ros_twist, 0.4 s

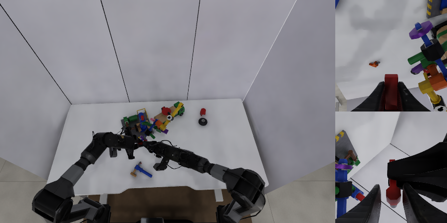R 267 79 242, 45 81 -37, -29 53 80, 24. L 272 115 231, 29 -51 -81, 96 19 22, 13. Camera -105 -28 1071, 56 1 -83, 2 -100 -1

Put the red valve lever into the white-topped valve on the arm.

right_twist: {linear: {x: 0.000, y: 0.001, z: 0.000}, angular: {x: 0.00, y: -0.02, z: 0.00}}
right_gripper: {position: 0.013}
left_twist: {linear: {x: 0.000, y: 0.000, z: 0.000}, angular: {x: 0.00, y: 0.00, z: 0.00}}
left_gripper: {position: 0.000}
